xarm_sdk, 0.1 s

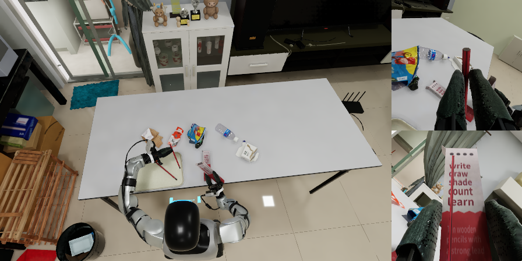R 308 -102 113, 78 38 50, -6 -74 67, 42. L 388 103 255, 43 -90 -9, -82 -43 39, 4. Camera -101 -13 1185, 54 -2 -84, -3 -100 0
right.set_servo_cartesian([308.4, -101.7, 113.2, 53.2, -33.5, 138.7])
right.set_gripper_position(480)
left.set_servo_cartesian([388.4, 103.1, 254.6, 102.6, -66.7, 13.8])
left.set_gripper_position(50)

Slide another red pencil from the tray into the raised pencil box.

right.set_servo_cartesian([308.6, -101.8, 113.3, 53.3, -33.5, 138.6])
right.set_gripper_position(0)
left.set_servo_cartesian([392.8, 79.4, 300.0, 75.9, -54.1, 46.4])
left.set_gripper_position(12)
